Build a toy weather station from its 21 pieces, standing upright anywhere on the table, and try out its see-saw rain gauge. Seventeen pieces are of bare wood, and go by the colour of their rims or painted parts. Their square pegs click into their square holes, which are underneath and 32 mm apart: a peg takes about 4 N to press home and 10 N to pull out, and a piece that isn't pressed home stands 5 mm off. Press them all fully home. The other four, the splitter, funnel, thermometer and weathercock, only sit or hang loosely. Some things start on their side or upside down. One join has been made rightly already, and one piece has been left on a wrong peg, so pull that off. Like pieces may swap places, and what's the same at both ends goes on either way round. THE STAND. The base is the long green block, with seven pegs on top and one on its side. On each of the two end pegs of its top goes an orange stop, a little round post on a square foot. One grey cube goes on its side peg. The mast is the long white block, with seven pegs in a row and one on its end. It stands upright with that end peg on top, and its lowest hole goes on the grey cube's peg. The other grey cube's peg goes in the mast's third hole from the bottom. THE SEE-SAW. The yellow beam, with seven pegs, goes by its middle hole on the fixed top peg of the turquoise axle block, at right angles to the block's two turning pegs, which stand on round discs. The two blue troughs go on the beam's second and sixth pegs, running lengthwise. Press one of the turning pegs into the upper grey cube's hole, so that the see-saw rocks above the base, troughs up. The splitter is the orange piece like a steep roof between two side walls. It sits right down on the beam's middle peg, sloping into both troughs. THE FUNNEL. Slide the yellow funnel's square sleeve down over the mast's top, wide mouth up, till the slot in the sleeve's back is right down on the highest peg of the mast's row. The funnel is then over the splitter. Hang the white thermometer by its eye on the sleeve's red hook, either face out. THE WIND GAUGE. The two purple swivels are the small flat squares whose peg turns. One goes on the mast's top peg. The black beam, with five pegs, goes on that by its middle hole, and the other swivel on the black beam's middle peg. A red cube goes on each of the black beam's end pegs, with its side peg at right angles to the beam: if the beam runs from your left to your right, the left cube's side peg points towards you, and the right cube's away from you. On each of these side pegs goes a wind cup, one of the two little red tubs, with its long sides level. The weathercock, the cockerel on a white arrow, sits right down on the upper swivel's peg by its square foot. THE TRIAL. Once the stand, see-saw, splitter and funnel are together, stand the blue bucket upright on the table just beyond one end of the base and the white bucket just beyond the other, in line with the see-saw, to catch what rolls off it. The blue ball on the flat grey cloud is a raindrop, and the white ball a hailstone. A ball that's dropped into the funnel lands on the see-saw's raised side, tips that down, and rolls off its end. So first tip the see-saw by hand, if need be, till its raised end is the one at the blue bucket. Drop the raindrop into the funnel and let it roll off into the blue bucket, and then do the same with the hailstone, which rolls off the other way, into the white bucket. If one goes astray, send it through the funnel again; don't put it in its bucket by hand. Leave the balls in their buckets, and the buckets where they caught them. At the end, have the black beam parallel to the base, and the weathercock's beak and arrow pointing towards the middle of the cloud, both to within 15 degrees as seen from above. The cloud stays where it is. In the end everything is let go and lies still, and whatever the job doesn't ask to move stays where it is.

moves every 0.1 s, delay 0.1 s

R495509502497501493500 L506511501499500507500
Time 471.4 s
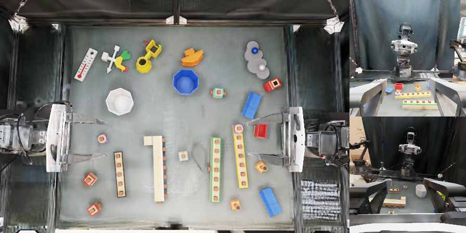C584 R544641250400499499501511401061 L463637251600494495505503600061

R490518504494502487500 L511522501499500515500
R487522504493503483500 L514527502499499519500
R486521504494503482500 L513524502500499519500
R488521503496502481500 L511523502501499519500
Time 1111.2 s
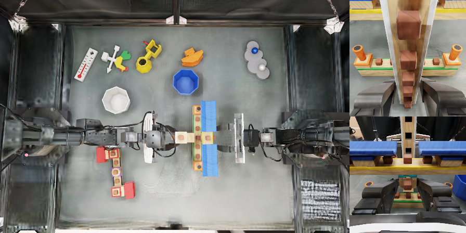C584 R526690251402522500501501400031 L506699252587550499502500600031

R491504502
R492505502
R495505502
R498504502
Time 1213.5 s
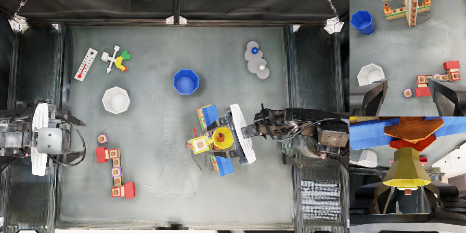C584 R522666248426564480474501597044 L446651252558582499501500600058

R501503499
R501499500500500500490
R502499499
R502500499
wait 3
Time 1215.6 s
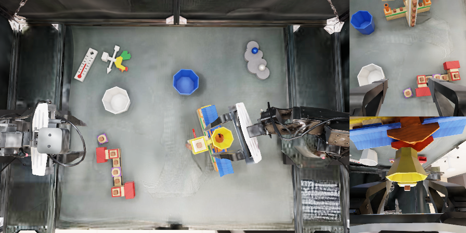C584 R525662249426564479473500596060 L446651252558582499501500600058

R504479508504499503466
R495481508507497503479
R488481509509495504500
R480480512515492506500
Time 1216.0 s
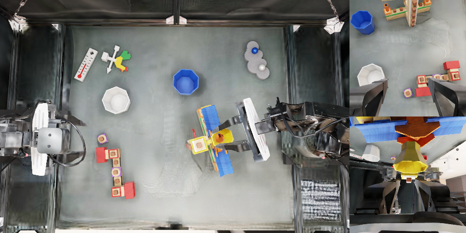C584 R527657251425563480470494595027 L446651252558582499501500600058

R475479514518490507500
R467477517523488507500
R463476520526487507500
R460478522529485507500
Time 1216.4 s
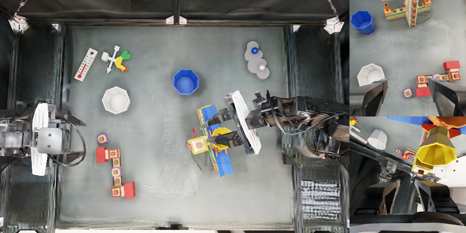C584 R518652255424563485458471586027 L446651252558582499501500600058

R459480522530484507500
R459484523530484506500
R460487523530485505500
R462492524529485504500
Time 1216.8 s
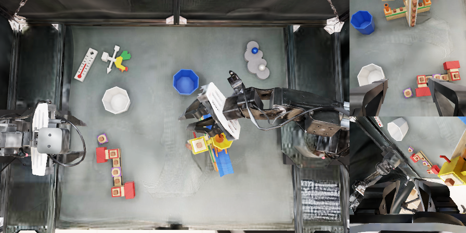C584 R505649262423563491445441559027 L446651252558582499501500600058

R462494524530484504500
R462498523530484502500
R463501524530484501500
R465506523530483500500
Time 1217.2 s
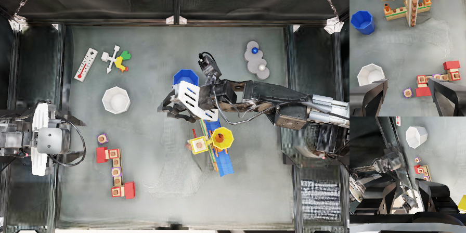C584 R492651269424565498437426522027 L446651252558582499501500600058

R466508523530483500500
R468512523529483499500
R468514523529482499500
R470518523528482498500
